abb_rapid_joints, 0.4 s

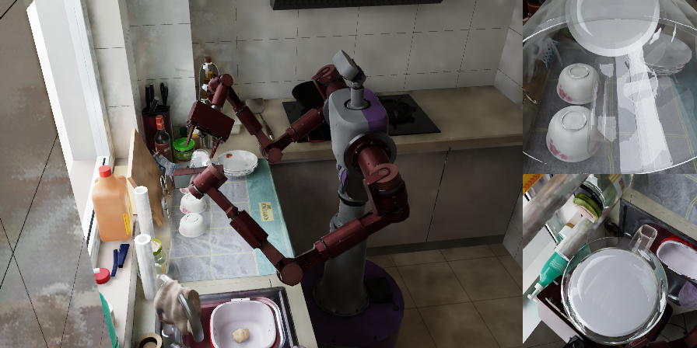R joints 156 -106 -77 -90 30 113 96, 561 -47 300, 38 75 -55, -82 -1 -58, 92. L joints 17 76 -54 -76 -101 76 38, 561 71 294, -3 -94 -35, -100 1 7, 75. Camera 511 1558 1278, -9 -82 -56, -99 11 0
T_ROB_R: MoveAbsJ [155.5,-106.5,-76.5,-89.7,30.5,113.4,96.4], vmax, fine, tool0;
T_ROB_R: g_MoveTo 92.0;
T_ROB_L: MoveAbsJ [16.5,75.7,-54.0,-75.9,-101.4,76.4,38.5], vmax, fine, tool0;
T_ROB_L: g_MoveTo 75.2;

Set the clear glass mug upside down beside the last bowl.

T_ROB_R: MoveAbsJ [155.9,-105.4,-82.7,-88.3,33.1,109.4,101.7], vmax, fine, tool0;
T_ROB_L: MoveAbsJ [16.5,75.7,-53.9,-75.9,-101.5,76.3,38.5], vmax, fine, tool0;
T_ROB_L: g_MoveTo 33.5;
